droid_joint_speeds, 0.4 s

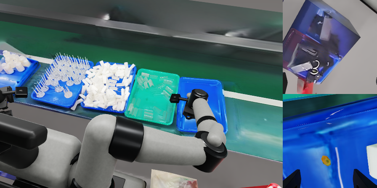R joints -41 61 -53 -85 -12 15 -63, 442 -380 54, 0 0 -100, 100 -10 0, 53. L joints -91 110 -108 -131 14 41 -48, 176 371 187, 0 -1 -100, -82 -57 0, 89. Camera -69 -275 932, 53 15 -83, 27 -96 0

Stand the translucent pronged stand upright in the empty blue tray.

[-0.26, 0.16, -0.13, -0.41, 0.12, 0.24, -0.14, 0.39, 0.00, 0.00, 0.00, 0.00, 0.00, 0.00, 0.00, 0.01]
